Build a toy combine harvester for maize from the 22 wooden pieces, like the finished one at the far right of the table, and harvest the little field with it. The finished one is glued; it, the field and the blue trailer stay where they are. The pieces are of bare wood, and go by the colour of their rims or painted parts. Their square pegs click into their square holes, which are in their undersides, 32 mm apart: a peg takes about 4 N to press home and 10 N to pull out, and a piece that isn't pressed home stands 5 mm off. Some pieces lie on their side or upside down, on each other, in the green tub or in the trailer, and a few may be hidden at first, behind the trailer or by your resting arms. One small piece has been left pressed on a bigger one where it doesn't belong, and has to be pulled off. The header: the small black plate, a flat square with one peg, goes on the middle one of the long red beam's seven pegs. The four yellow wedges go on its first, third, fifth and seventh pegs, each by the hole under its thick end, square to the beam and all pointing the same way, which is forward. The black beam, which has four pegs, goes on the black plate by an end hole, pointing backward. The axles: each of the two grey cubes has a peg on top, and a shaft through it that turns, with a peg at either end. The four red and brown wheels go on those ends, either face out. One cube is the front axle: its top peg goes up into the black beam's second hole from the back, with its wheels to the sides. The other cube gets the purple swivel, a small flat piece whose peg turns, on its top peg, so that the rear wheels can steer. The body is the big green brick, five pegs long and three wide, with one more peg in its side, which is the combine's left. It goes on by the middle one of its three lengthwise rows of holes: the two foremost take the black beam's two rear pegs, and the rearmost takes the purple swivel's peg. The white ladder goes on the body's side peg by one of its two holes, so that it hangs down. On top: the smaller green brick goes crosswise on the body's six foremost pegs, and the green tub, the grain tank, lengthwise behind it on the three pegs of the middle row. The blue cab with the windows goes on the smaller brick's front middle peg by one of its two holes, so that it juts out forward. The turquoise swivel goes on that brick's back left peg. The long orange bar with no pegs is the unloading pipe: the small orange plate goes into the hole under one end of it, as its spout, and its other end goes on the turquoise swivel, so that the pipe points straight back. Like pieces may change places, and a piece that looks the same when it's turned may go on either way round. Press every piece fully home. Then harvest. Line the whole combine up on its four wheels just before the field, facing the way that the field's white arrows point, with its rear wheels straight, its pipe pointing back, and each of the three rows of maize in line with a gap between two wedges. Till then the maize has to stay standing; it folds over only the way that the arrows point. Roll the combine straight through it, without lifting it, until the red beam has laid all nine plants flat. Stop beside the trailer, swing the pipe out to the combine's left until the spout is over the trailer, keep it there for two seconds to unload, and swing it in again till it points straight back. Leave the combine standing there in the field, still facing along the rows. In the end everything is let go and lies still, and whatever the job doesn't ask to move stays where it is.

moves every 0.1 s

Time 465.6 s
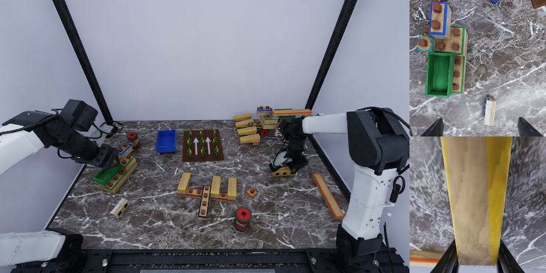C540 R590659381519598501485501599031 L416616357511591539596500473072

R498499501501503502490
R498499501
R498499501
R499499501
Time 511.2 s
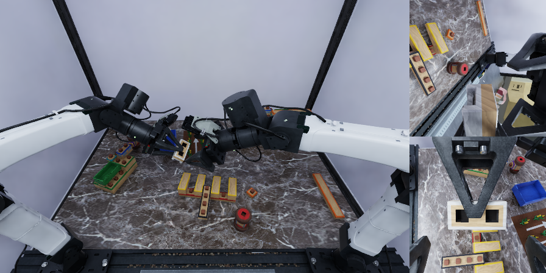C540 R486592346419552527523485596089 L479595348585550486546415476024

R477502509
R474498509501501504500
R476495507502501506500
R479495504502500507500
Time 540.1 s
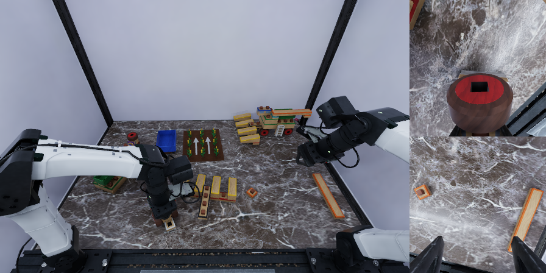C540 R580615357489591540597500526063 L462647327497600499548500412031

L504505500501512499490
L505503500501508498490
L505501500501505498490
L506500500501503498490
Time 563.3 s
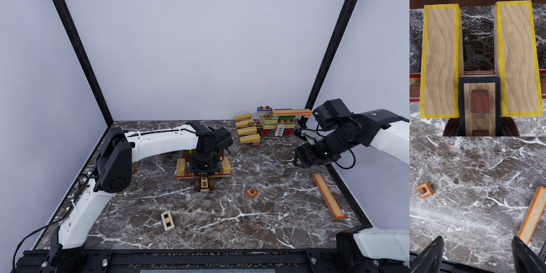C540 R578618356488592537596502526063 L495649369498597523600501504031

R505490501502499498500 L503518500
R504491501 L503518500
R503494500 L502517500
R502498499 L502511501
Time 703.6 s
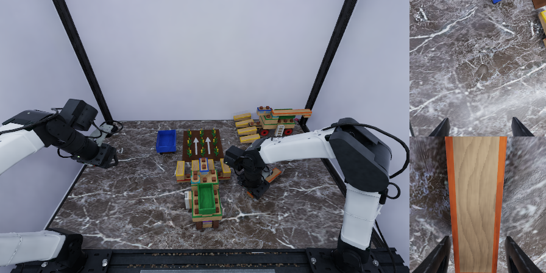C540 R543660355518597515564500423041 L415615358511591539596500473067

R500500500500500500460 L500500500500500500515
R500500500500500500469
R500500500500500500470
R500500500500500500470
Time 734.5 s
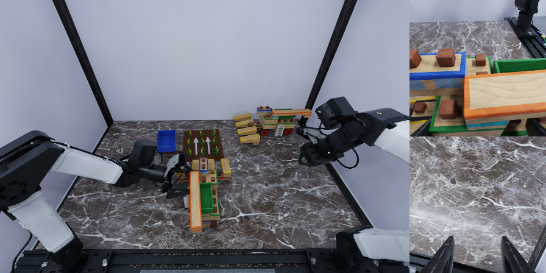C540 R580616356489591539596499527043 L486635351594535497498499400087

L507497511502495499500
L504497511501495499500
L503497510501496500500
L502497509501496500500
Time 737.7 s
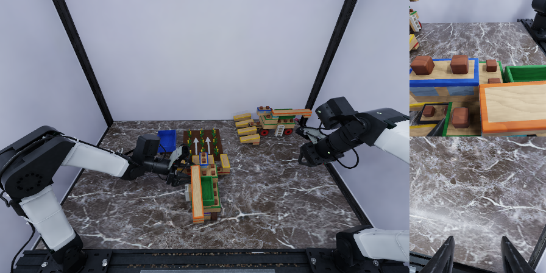C540 R580616356489591539596499527043 L487635361594534504504500400063

L495506531
L495506529498501502490
L495506527
L495506527498501501490
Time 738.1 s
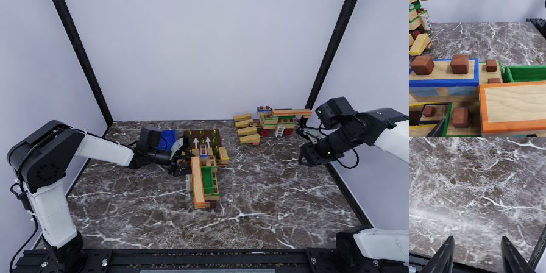C540 R580616356489591539596499527043 L487635373594535505506500400063

L495506527
L495506528
L496506528
L496506527498501501490
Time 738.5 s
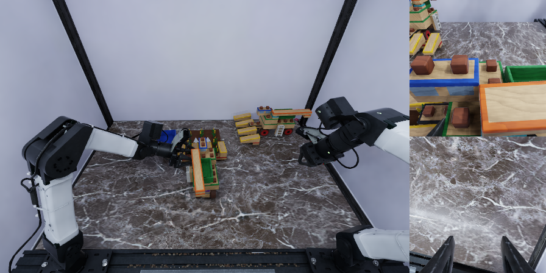C540 R580616356489591539596499527043 L487635383594535506507500400063

L496506526
L495506529499500502490
L495505529
L494504528500501502490
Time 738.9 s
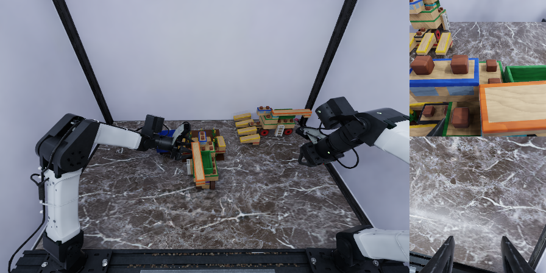C540 R580616356489591539596499527043 L487635393593535507508500400063

L494504527
L494505528
L494506531
L494507532
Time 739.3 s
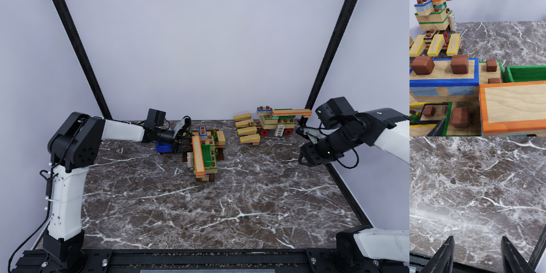C540 R580616356489591539596499527043 L487634402593535507507502400063

L493507529
L493507527499502501490
L493507524
L493507517
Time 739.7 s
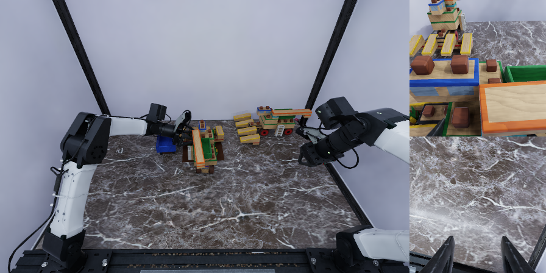C540 R580616356489591539596499527043 L486634412593535508508502400063

L493507513
L493507510
L493507510
L494507506
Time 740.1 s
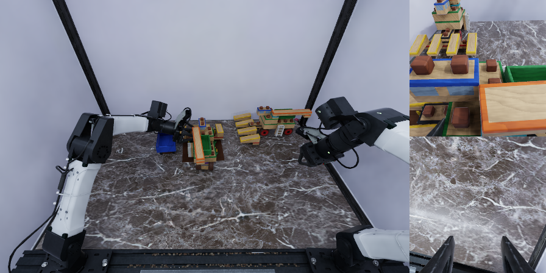C540 R580616356489591539596499527043 L486634417593535508507502400063

L494507504
L494507505
L494507505
L495504503499502499490
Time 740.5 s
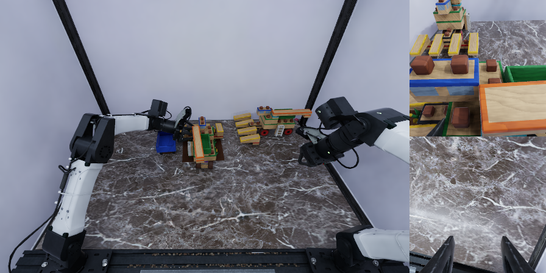C540 R580616356489591539596499527043 L486634418593535507507502400063

L495500499500503498490
L495500498
L495501498
L496500498500503498490
L496501498
L496501498
L495500498
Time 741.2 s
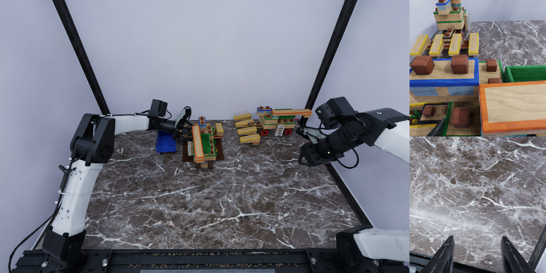C540 R580616356489591539596499527043 L486634418593535507506502400063

L496500498
L497500498
L498499499
L498500500
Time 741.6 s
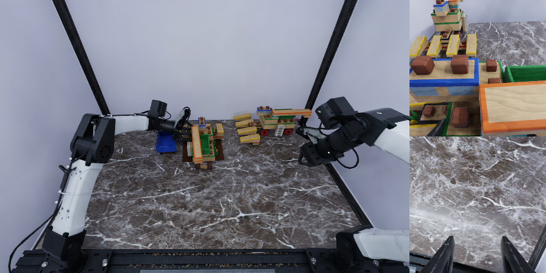C540 R580616356489591539596499527043 L486634418594534505505502400063

hold
L498499501
L498499501
L498500501
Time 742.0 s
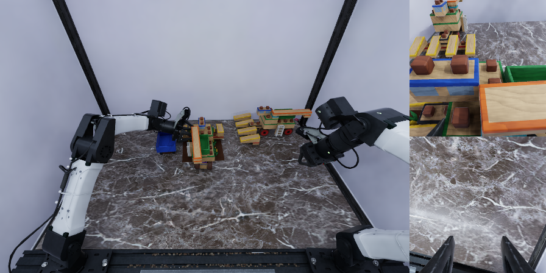C540 R580616356489591539596499527043 L486634418594534504504502400063

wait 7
L498503502499498502490
L497507502498497503490
L498507505498498503490
L499507507498498503490
L499506512499498503490
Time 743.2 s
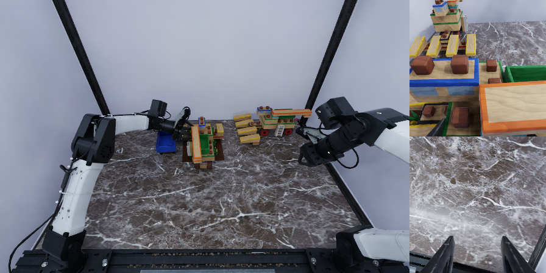C540 R580616356489591539596499527043 L486634418594534504504502400063

L499506515499498503490
L498506519498498503490
L498506523498498503490
L498506525497498503490
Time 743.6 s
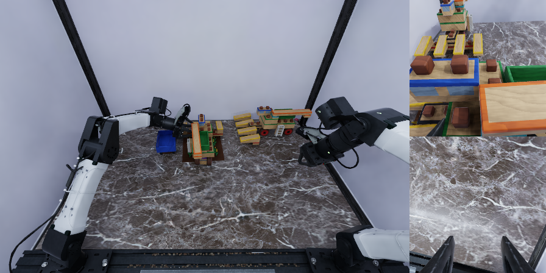C540 R580616356489591539596499527043 L485634425594534505504502400063

L498506522497498503490
L499506515497498503490
L499507512499498503490
L499507511499498503490
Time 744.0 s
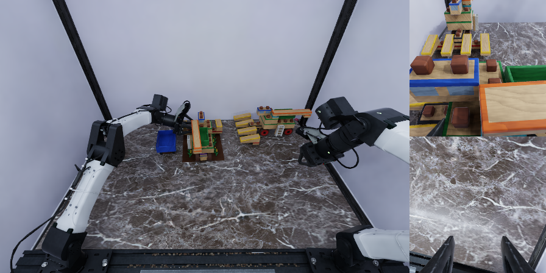C540 R580616356489591539596499527043 L485634430594534504505500400063

L499507510499498503490
L500507510499498503490
L500507508499499503490
L501503505500500502490
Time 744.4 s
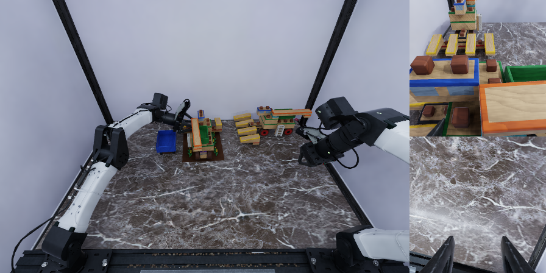C540 R580616356489591539596499527043 L485634434594534505505500400063

L502499500500501501490
L502500497
L502500497
L502500497
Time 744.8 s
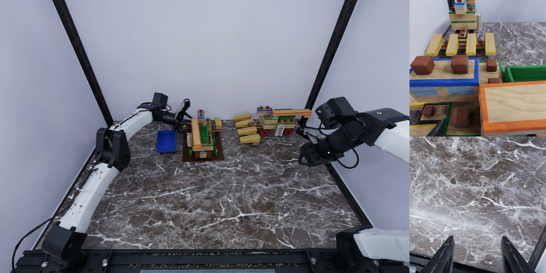C540 R580616356489591539596499527043 L485634434594534504505500400063

L502500498
L503500498
L503500498
L502500498
L502500498
L502500499
L502500499
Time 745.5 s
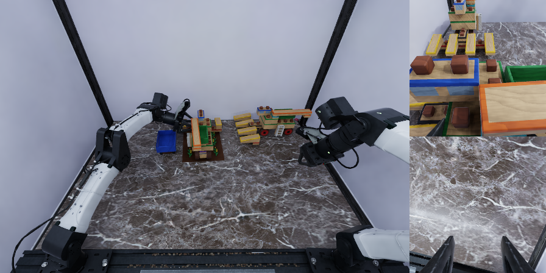C540 R580616356489591539596499527043 L485634434594534504504500400063

L502499499
L502500499
L502500500
L502500500
hold
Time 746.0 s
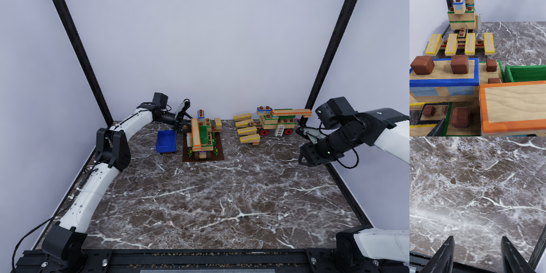C540 R580616356489591539596499527043 L484634433594534504504500400063

hold
L501500501500499500525
L500500501500499500525
L500500501500499500524
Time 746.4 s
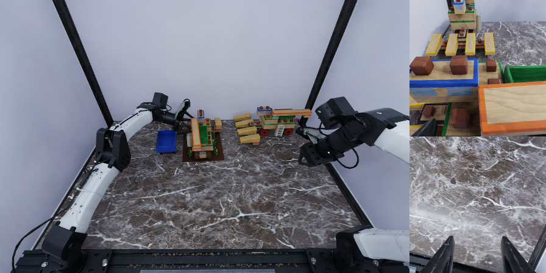C540 R580616356489591539596499527043 L484634434594534504504500400086

hold
hold
L500495500
L500496500
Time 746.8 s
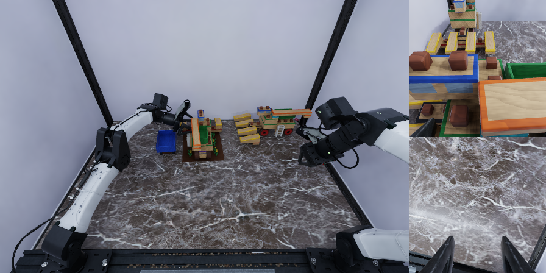C540 R580616356489591539596499527043 L485635434594534504505500400086

L500496500
L500496500
L488492491
L476487483
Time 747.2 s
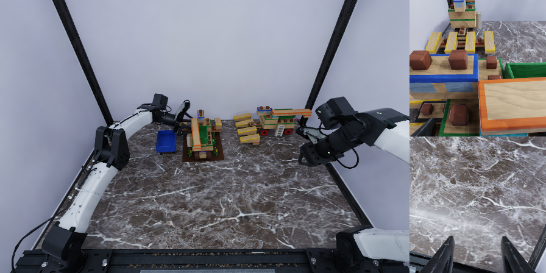C540 R580616356489591539596499527043 L484636432594535504505497400086

L474466477495497503500
L478443482494495504500
L489428479489492506500
L497427468481489509500
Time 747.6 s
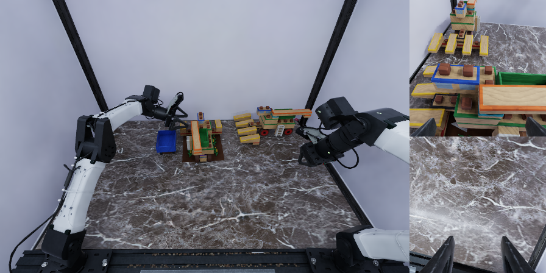C540 R580616356489591539596499527043 L477621426591540508512492401087

L505443461473484513500
L512459456467480515500
L516482456464476517500
L515499460462473519500
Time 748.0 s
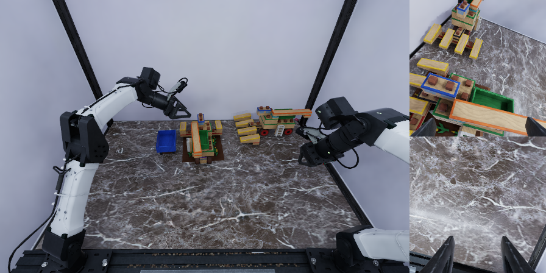C540 R580616356489591539596499527043 L480605414584553512530472409087

L509509464463469520500
L504515467465466520500
L500511467469463520500
L497506466473461519500
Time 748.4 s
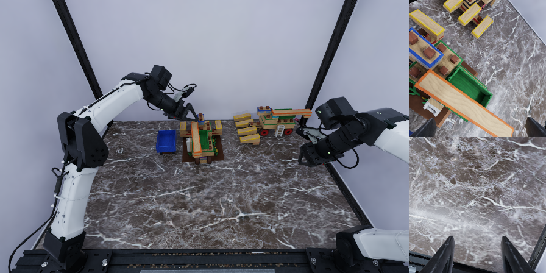C540 R580616356489591539596499527043 L484607404569571515561455434087

L494503466476459518500
L490505467479457518500
L489510472482457517500
L488514477485457516500
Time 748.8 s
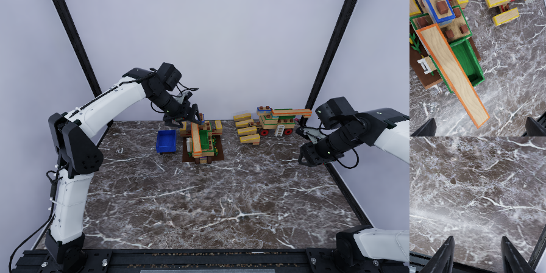C540 R580616356489591539596499527043 L484605393550583523585458469087

L491521487489461514500
L494527494492464512500
L497530501496473509500
L500531505498480507500
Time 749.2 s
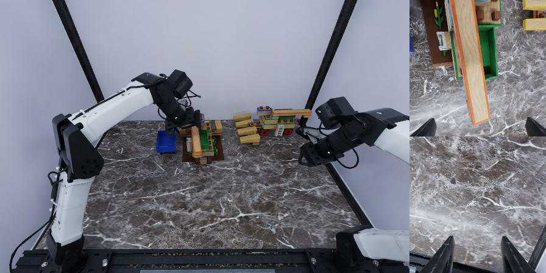C540 R580616356489591539596499527043 L483610389535589528593464497087

L501522508500488504500
L503510509502493502500
L504505508502496501500
L504506505
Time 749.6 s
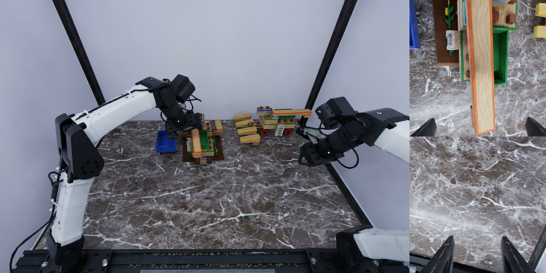C540 R580616356489591539596499527043 L483614390529591530594467507087

L505506504
L505506504
L505506503
L505506503
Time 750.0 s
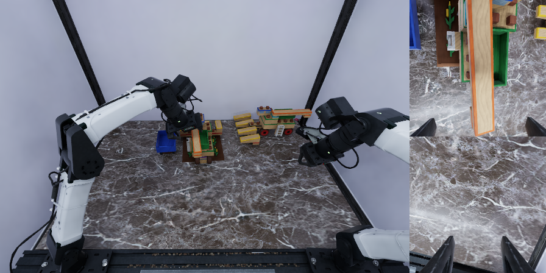C540 R580616356489591539596499527043 L483614391529591531594468508087

L504506503
L502505503
L501502502
hold
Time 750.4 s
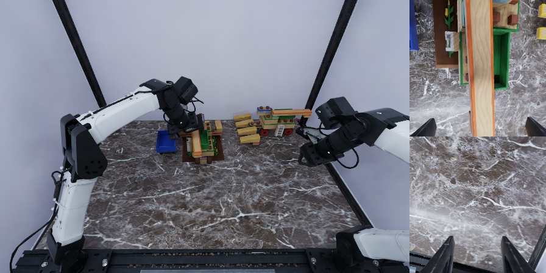C540 R580616356489591539596499527043 L484616391528591531595468508087

L500498500
hold
hold
hold
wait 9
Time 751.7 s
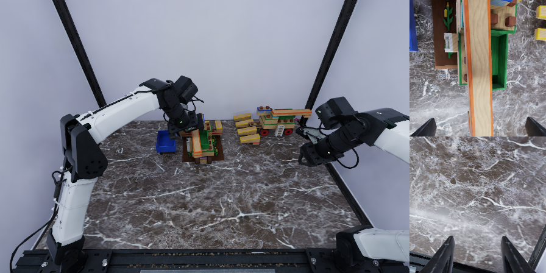C540 R580616356489591539596499527043 L484616392528591532594468507087

L501511502500499500489
L503522505500498500489
L506530509500498499493
L510529513502498498500
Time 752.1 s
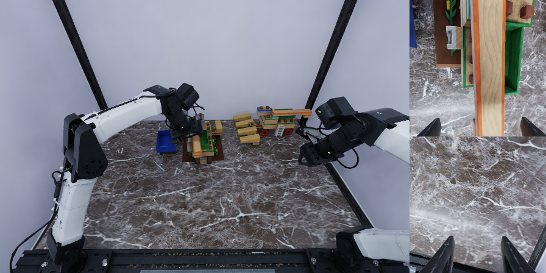C540 R580616356489591539596499527043 L484623391526592530595470509077

L512521516503499497500
L513519515503499498500
L509515511
L506511507
